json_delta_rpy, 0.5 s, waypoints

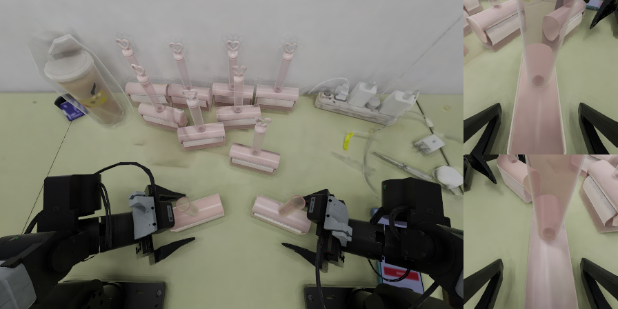R 145 -122 38, 25 79 -55, 95 -32 -4, 89. L 153 107 36, 26 -80 -53, -95 -32 2, 88. Camera 103 1 451, 43 1 -90, 2 -100 -1

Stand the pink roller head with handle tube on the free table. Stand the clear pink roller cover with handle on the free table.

{"right": {"position": {"x": -10.9, "y": -17.5, "z": 41.9}, "rotation": {"roll": -3.9, "pitch": 3.7, "yaw": -0.1}, "grip": 0.91}, "left": {"position": {"x": -14.2, "y": 7.9, "z": 10.3}, "rotation": {"roll": 1.3, "pitch": 2.8, "yaw": -1.0}, "grip": 0.91}}
